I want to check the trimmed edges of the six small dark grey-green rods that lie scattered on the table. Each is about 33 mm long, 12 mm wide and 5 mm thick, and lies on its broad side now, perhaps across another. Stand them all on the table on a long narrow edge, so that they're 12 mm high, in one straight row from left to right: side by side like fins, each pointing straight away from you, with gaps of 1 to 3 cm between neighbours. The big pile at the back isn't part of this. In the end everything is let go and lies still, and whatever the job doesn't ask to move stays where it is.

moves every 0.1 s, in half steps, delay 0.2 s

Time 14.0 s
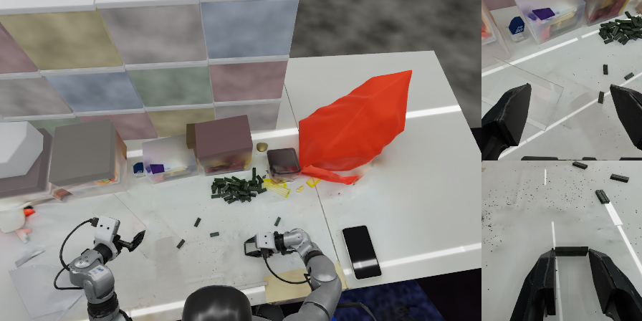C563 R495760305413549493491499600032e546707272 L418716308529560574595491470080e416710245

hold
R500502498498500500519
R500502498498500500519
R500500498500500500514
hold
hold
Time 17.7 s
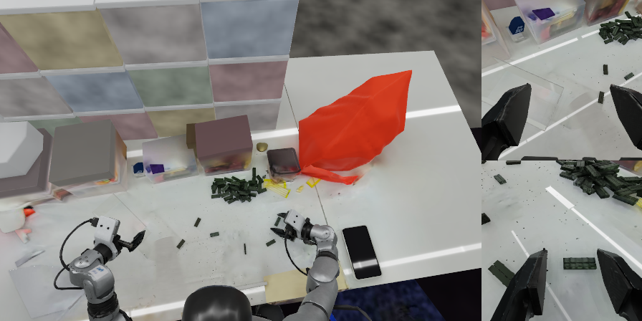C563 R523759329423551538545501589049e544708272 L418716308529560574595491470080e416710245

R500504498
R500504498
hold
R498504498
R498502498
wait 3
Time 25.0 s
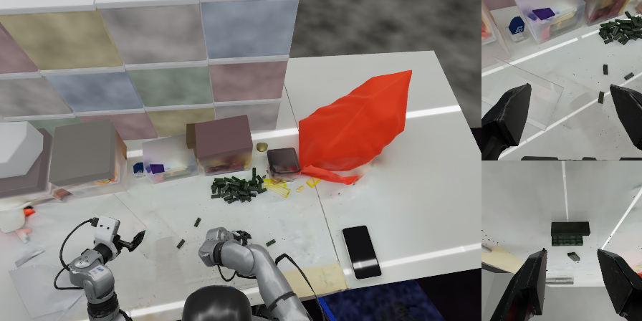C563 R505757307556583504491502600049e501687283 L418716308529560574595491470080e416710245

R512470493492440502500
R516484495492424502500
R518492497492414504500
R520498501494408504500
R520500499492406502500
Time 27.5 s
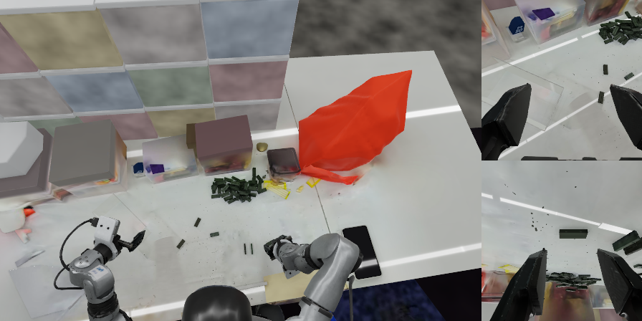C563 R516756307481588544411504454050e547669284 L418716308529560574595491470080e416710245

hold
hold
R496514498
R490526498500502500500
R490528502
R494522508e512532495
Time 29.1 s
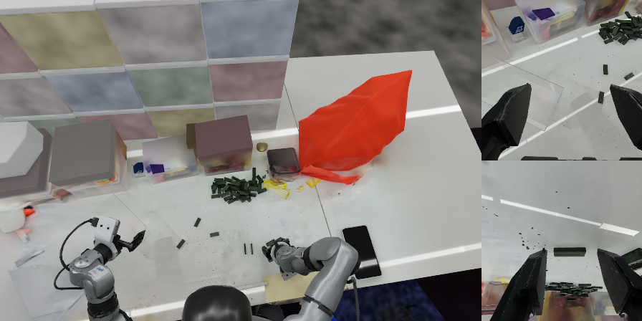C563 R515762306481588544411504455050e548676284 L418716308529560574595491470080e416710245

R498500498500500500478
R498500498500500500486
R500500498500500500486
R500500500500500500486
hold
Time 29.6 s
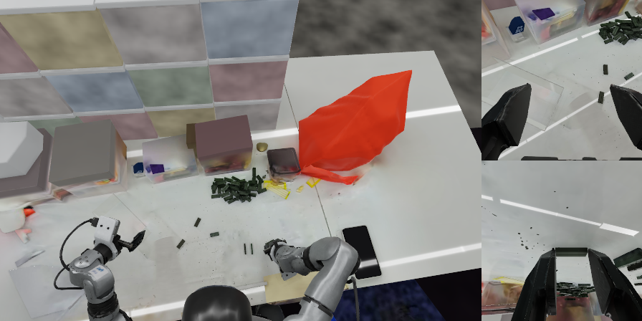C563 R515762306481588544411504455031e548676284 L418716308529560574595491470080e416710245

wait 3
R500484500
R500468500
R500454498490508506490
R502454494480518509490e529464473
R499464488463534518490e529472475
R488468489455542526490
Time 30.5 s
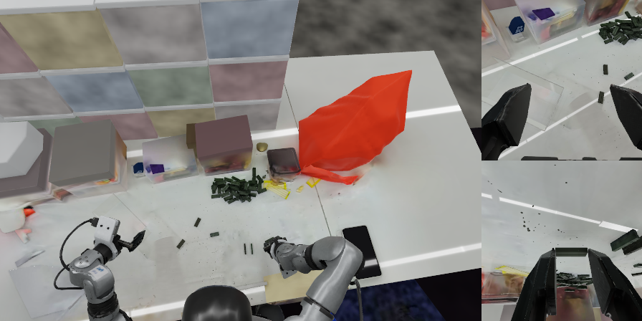C563 R515756307481588543410502457031e549672283 L418716308529560574595491470080e416710245

R482478489444550533490
R484484495440558535490
R484490495438564539490
R480490497438564539490
R480490499438566541490
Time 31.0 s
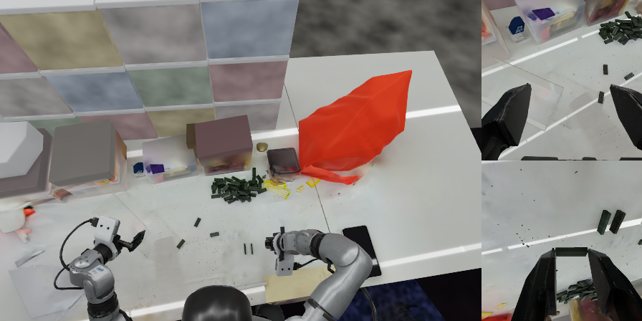C563 R513751305474595517404474493031e552668280 L418716308529560574595491470080e416710245

R476488501438564541490
R476484507440566541490
R476482509440564541490e502560500
R479484511442566541490e506568492
R477482519446566544490
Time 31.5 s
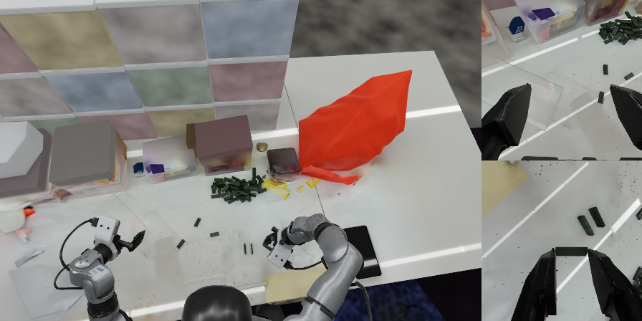C563 R511752303452587490423464552031e550676282 L418716308529560574595491470080e416710245

R475486525448566544490
R477496525446566542490
R483502527454562536490
R489504530460556532490
R495504528471542523490
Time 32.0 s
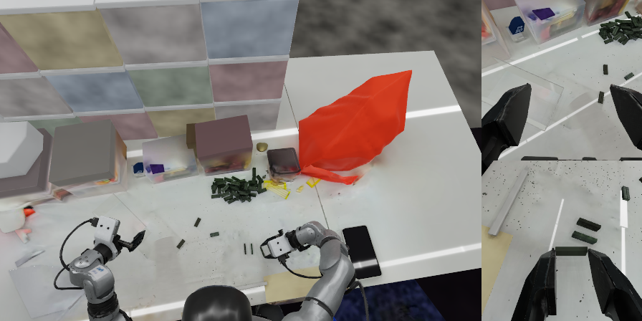C563 R507754301425563482465485592031e550693278 L418716308529560574595491470080e416710245

R497504526479532517490
R501506524492520510490
R503514518500512504490
R505512516504506502490
R509508516504506500490
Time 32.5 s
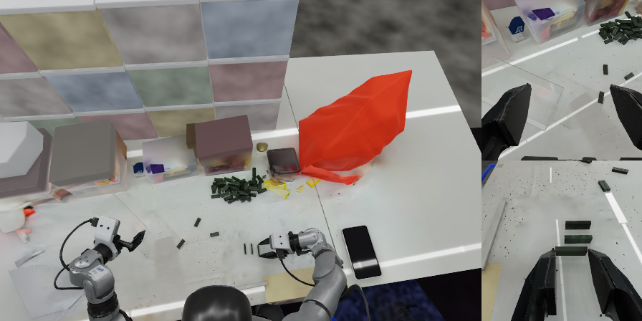C563 R505758303414549489489502599031e548703274 L418716308529560574595491470080e416710245

R509500516504506500490
R509496514504506498490
R508496510
R508498506
R506498506
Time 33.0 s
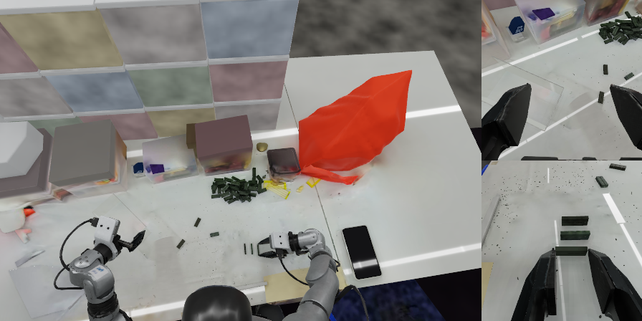C563 R505759304413549491490501600031e545707273 L418716308529560574595491470080e416710245

R504498508
R502498504
R502498506
hold
hold
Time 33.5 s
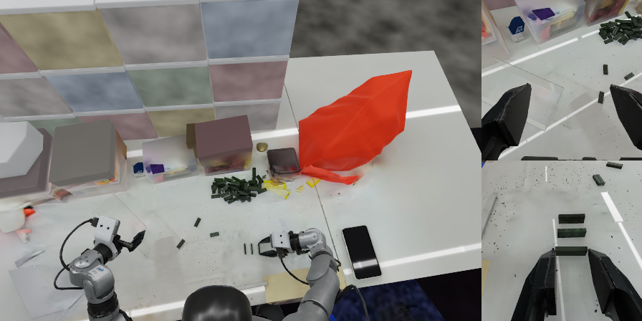C563 R506759305414550492491500600031e545707273 L418716308529560574595491470080e416710245

hold
hold
R500498500500500502520
R500500500500500502520
R500500500500500500515
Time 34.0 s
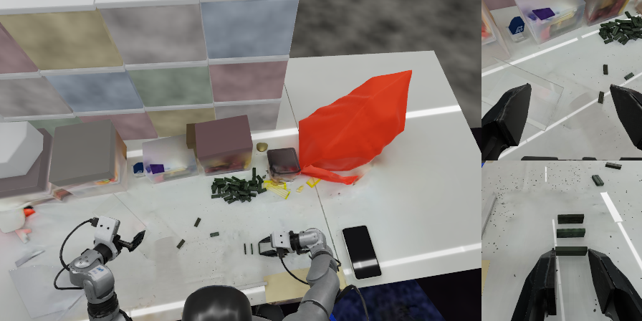C563 R506759305413549492491500600033e545707273 L418716308529560574595491470080e416710245

hold
R502502496
R500502496
hold
R500486498
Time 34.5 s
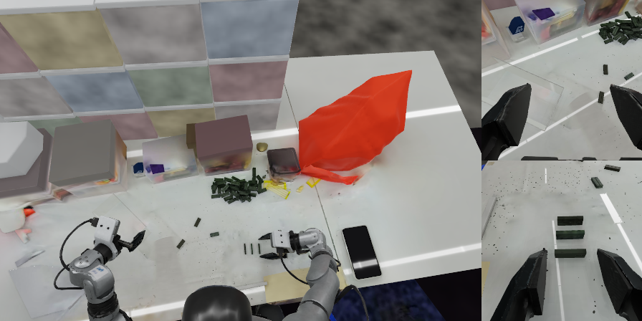C563 R506759306413549493492500600049e545706273 L418716308529560574595491470080e416710245

R502468500
R516444497
R523434489
R544430492
R554430495
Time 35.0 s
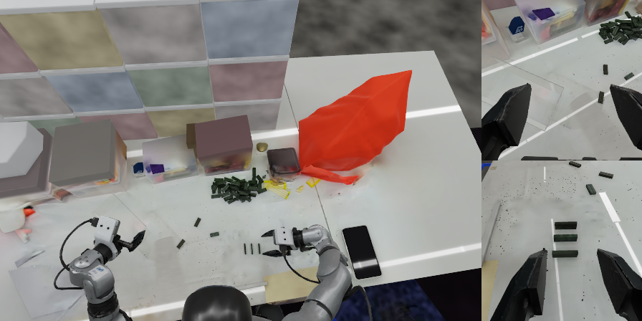C563 R509752307414551493492499600049e551698275 L418716308529560574595491470080e416710245

R556444499
R548452506502502506500
R526472509502502506500
R514484509
R504492508
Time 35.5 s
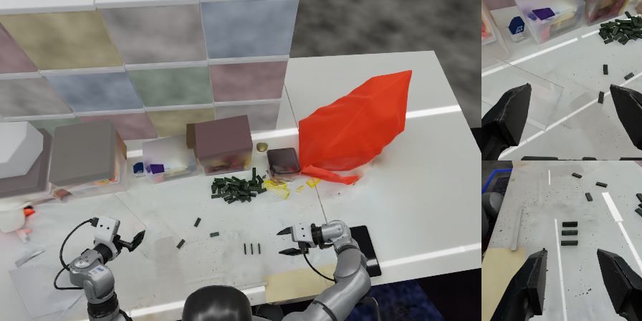C563 R520741305414550491490501599049e558689273 L418716308529560574595491470080e416710245

R500496504
R500496504
R498496504
R498496504
hold
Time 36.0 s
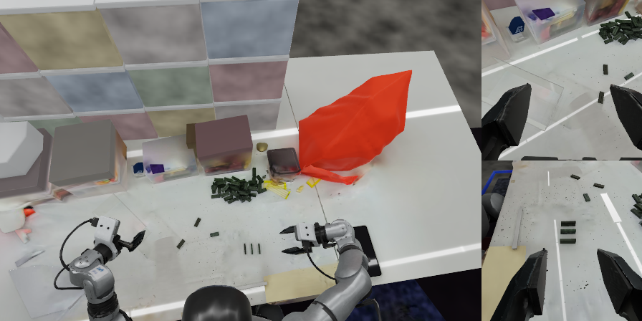C563 R521740306414549491491501600049e558689273 L418716308529560574595491470080e416710245

hold
hold
hold
L510502502496508510470
L520504507493518518470
L535512512486534535481
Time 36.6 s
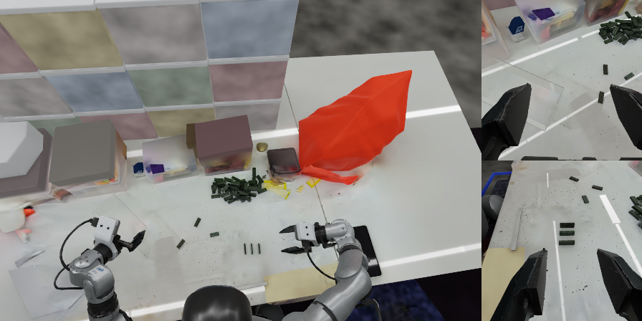C563 R521739306413549492491500600049e558689272 L418716308529560574595491470074e416709246

L547518516484546545500
L559530519477556557500
L565542519475560561500
L563554517473562567500
L561562515471562567500
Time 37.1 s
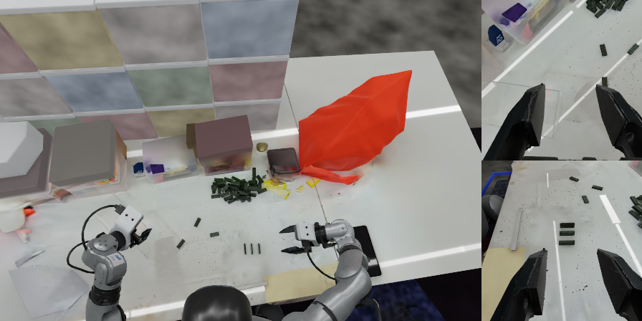C563 R521739306413549492491500600049e558689272 L427718312529576558581513443050e413702251

L557568515471562569500
L555574515471562571500
L555578515471562571500e556474585
L551576516471562573500e570476583
L547576516473562573500
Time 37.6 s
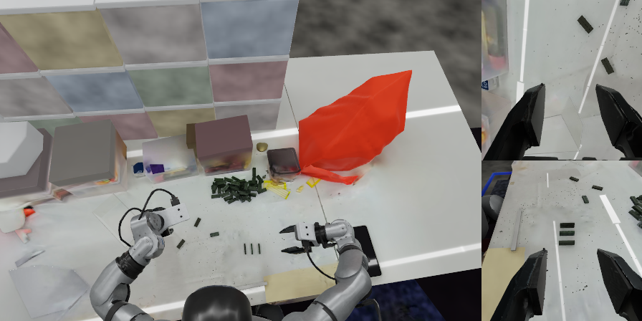C563 R521739306413549492491500600049e558689272 L442730316509594532532528410050e419694267

L547578520473562573500
L537564524479554565500
L531552527483548557500
L515534525492534542500
L511520525497524532500
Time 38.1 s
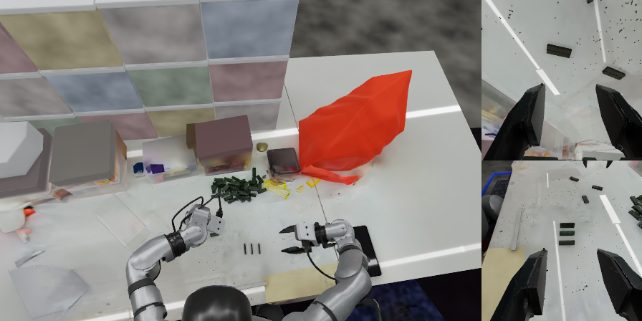C563 R521739306413549492491500600049e558689272 L455746319473595516475510404050e437693282

L501502520501512518500e534490510
L501492518504506508500e520484509
L495490512
L500492510
L499488512
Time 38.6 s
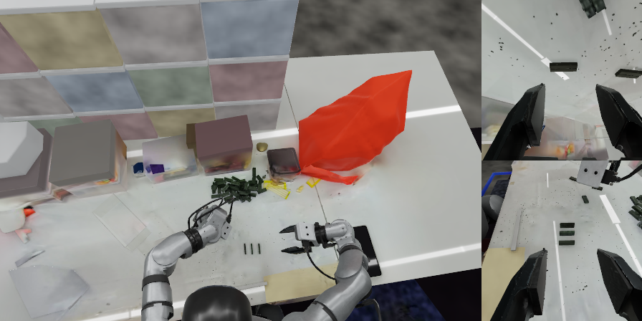C563 R521739306413549492491500600049e558689272 L457751321460590517460500408050e447694284

L501488512
L502490508
L500494506
L502498504
hold
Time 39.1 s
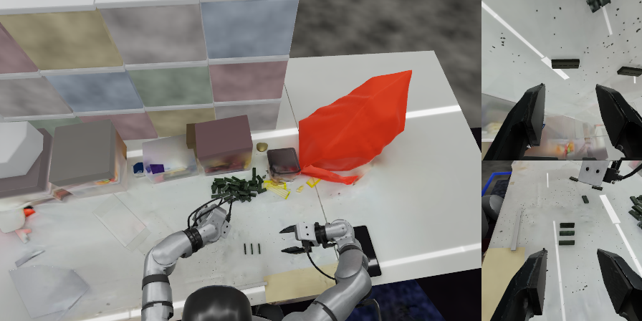C563 R521739306413549492491500600049e558689272 L457750321460590518461501408050e448694285

hold
hold
hold
L506520500
L508540500
L502544498
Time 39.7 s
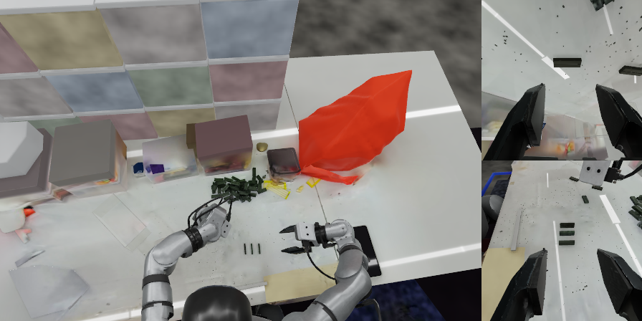C563 R521739306413549492491500600049e558689272 L457750322460590518461501408050e448694285

L494536498
L492522498
L496518496
L496512496
L496510494
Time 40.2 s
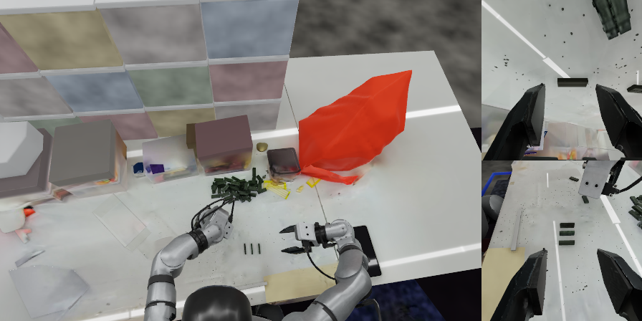C563 R521739306413549492491500600049e558689272 L459756323460590519461502408050e451698284

L496508494
L496508494
L494508494
L496506496
L498502498
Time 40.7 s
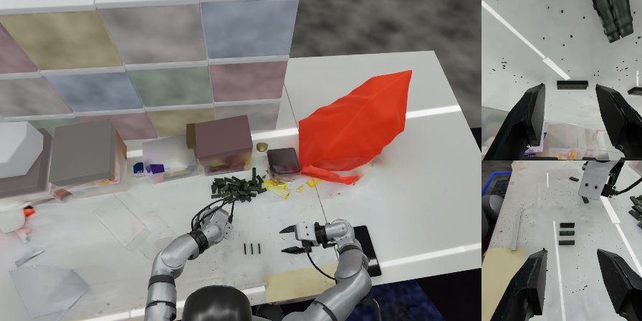C563 R521739306413549492491500600049e558689272 L458757322460590519461502408050e452698283

hold
hold
L500500498500498500465
L500500498500498500465
L500500500500498500478
L500500500500500500486
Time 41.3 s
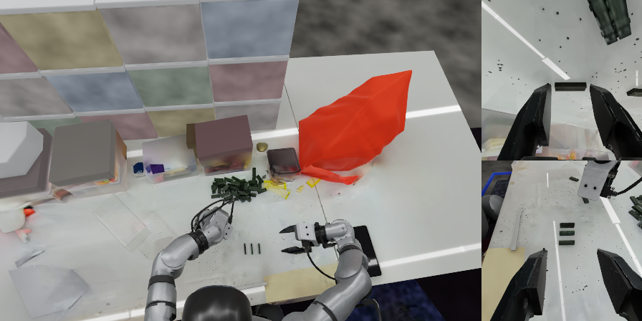C563 R521739306413549492491500600049e558689272 L458758322460590519461502408034e452698283

L500500500500500500486
L502500500500500500486
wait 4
L500484500
L500468500
L510452496499498488490
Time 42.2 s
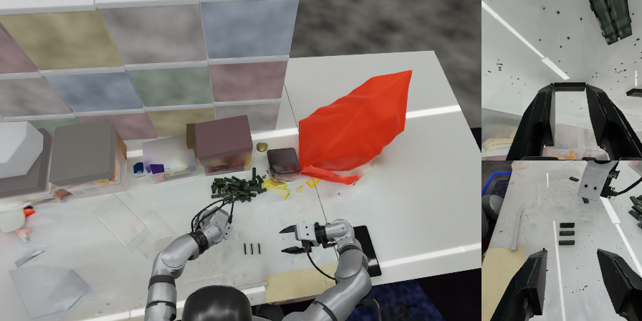C563 R521739306413549492491500600049e558689272 L458758322460590518462501408030e451698283

L522446491497496478490
L539456480494490456490
L555464471491488442490
L566474465489484425490
L576482459488482417490
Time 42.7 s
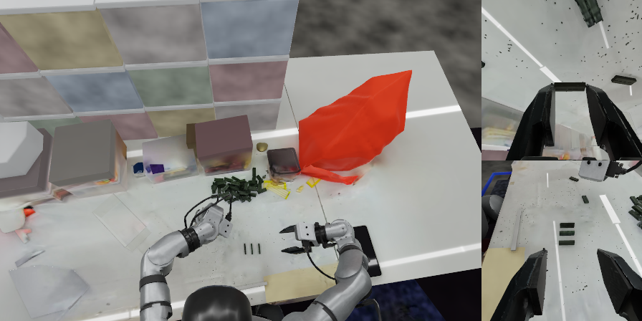C563 R521739306413549492491500600049e558689272 L460749319472595513466503406030e444694284

L580484460488482413490
L582480466490482411490
L580482468490480411490
L579484470492480410490
L579488472492480410490
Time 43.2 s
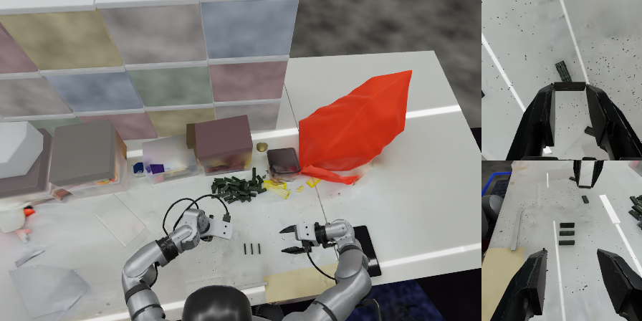C563 R521739306413549492491500600049e558689272 L472749309528596502485506401030e432699277

L575490473494480410490
L567494481496482420490
L557496485497484428490
L542496492501488446490
L528496493500490460490
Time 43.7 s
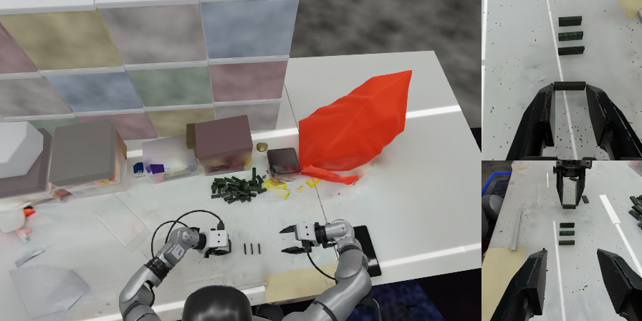C563 R521739306413549492491500600049e558689272 L485753300577564502503499400030e428712264

L516500499501494476490
L510508500501496486490
L506508502502498494490
L504506500
hold
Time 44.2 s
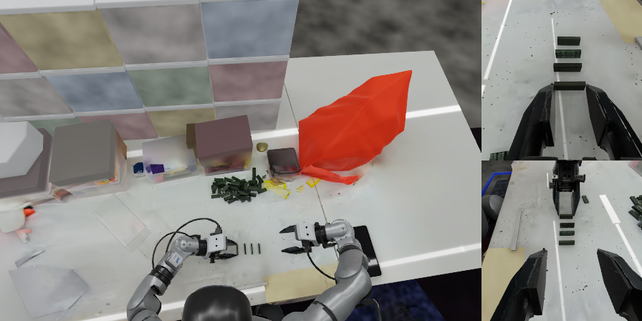C563 R521739306413549492491500600049e558689272 L489756299588547506509497400030e431717259

hold
hold
hold
hold
hold
hold
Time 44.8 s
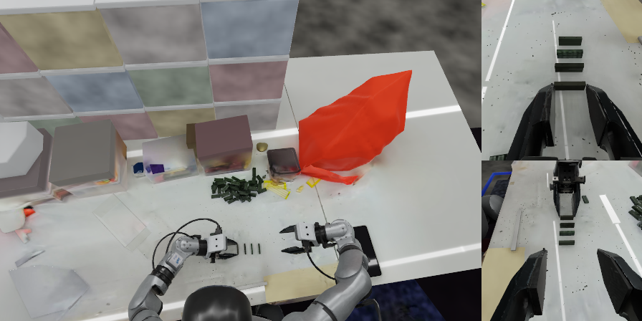C563 R521739306413549492491500600049e558689272 L490757300589545507509498400030e432718260

hold
hold
L500502498500500500520
L498502500500500500520
L500500500500500498515
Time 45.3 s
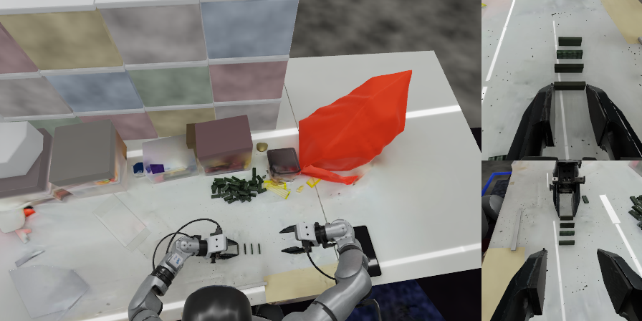C563 R521739306413549492491500600049e558689272 L490757299589545507509498400032e432718259

L502496504
L502494504
L504494502
L502494502
L502480502
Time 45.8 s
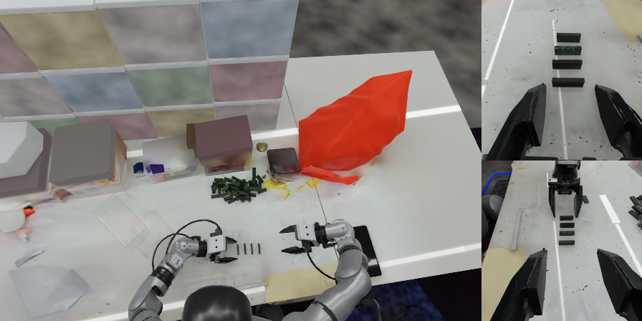C563 R521739306413549492491500600049e558689272 L490758299589546507509497400049e432718259

L502464502
L496452506506508508500
L492450508513514519500
L485458511524526533500
L482472507530534543500
